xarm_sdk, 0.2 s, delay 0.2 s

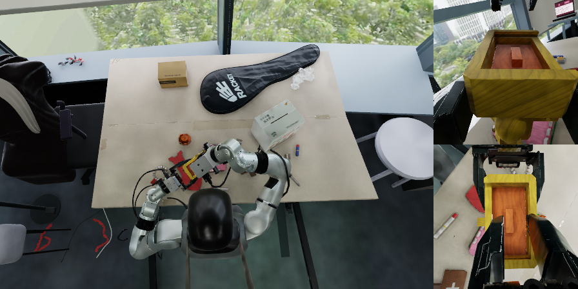R 215 33 243, -4 56 -83, 78 53 32, 21. L 218 63 181, 51 -85 13, -79 -52 -33, 62. Camera 3 -15 1039, 33 -2 -94, -6 -100 0
right.set_servo_cartesian([214.8, 33.0, 243.3, 158.8, -27.0, 134.2])
right.set_gripper_position(221)
left.set_servo_cartesian([218.3, 62.9, 181.4, -69.3, -69.1, -168.6])
left.set_gripper_position(645)

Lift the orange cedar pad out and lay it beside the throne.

right.set_servo_cartesian([222.7, 33.2, 224.3, 160.3, -28.0, 132.7])
right.set_gripper_position(213)
left.set_servo_cartesian([218.4, 62.9, 181.5, -69.2, -69.2, -168.7])
left.set_gripper_position(220)
